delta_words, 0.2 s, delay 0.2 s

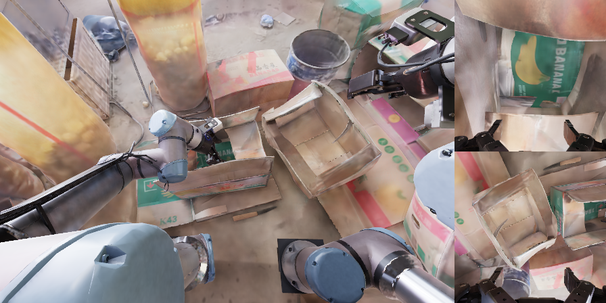R 311 325 293, -1 88 48, -100 -2 2, 88. L -33 682 319, 51 85 11, -20 -1 98, 88. Camera 941, -2 90 43, 100 2 0

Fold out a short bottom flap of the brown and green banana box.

L right 8 down 21 near 1 tipright 1
